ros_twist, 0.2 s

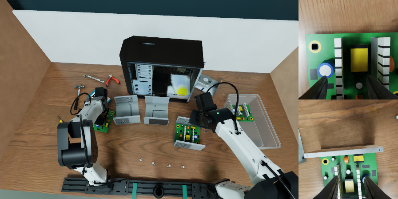R 311 -170 154, 36 -2 -93, -22 -97 -6, 28. L 325 353 58, 7 34 -94, 98 -20 0, 41. Camera 6 48 870, 50 3 -87, 6 -100 0

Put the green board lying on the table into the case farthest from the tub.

right_twist: {linear: {x: 0.009, y: -0.016, z: 0.010}, angular: {x: 0.03, y: -0.05, z: -0.04}}
right_gripper: {position: 0.029}
left_twist: {linear: {x: -0.004, y: 0.000, z: -0.004}, angular: {x: 0.00, y: 0.00, z: 0.00}}
left_gripper: {position: 0.041}
